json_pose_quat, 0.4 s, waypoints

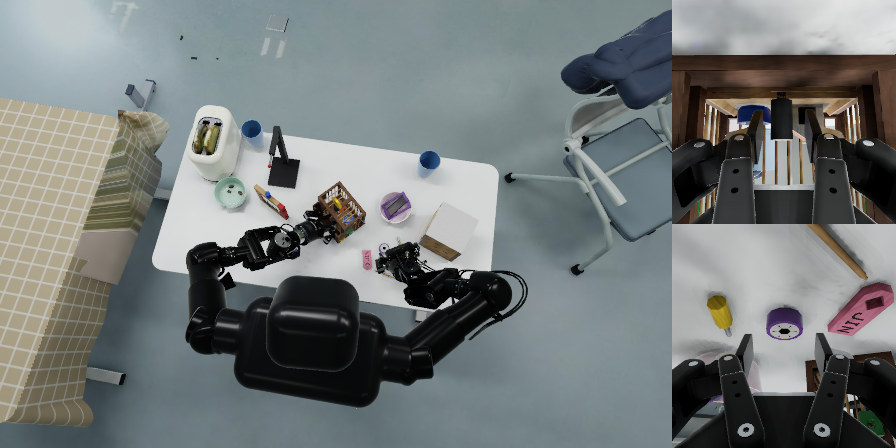R 333 -196 49, 50 28 -82, -49 87 0, 54. L 427 13 40, 59 -56 -58, 69 72 1, 35. Camera 10 -71 1444, 28 5 -96, 14 -99 -1
{"right": {"position": [0.333, -0.196, 0.049], "rotation": [0.293, -0.239, 0.923, 0.076], "gripper": 0.054}, "left": {"position": [0.427, 0.013, 0.040], "rotation": [0.429, 0.334, 0.822, -0.169], "gripper": 0.035}}

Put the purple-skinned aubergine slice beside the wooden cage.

{"right": {"position": [0.338, -0.193, 0.041]}, "left": {"position": [0.425, 0.012, 0.040], "rotation": [0.428, 0.333, 0.823, -0.169], "gripper": 0.036}}
